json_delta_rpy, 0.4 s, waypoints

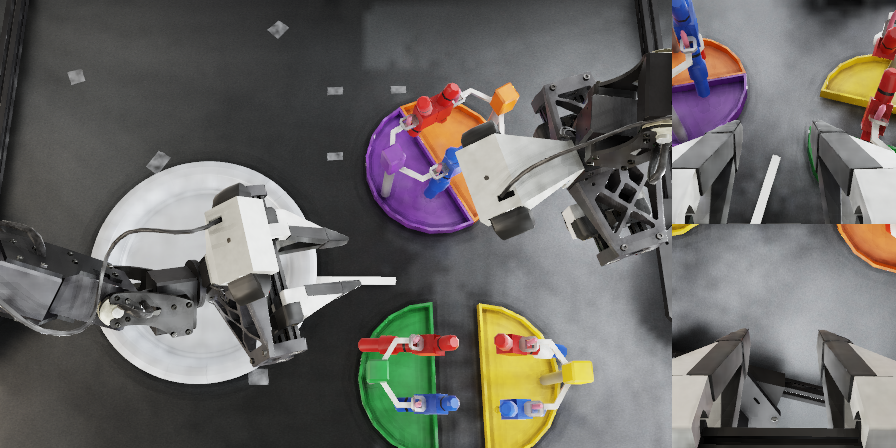R 42 -212 187, 1 -2 -100, 95 30 0, 37. L -12 -6 167, 23 -86 -46, -96 -26 1, 37. Camera -160 2 802, 28 0 -96, 0 -100 0

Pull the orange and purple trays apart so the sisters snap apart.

{"right": {"position": {"x": 125.9, "y": 26.1, "z": -16.6}, "rotation": {"roll": 0.8, "pitch": -0.3, "yaw": 10.8}, "grip": 0.59}, "left": {"position": {"x": 92.7, "y": -19.9, "z": -23.5}, "rotation": {"roll": 0.4, "pitch": -0.2, "yaw": 12.9}, "grip": 0.59}}
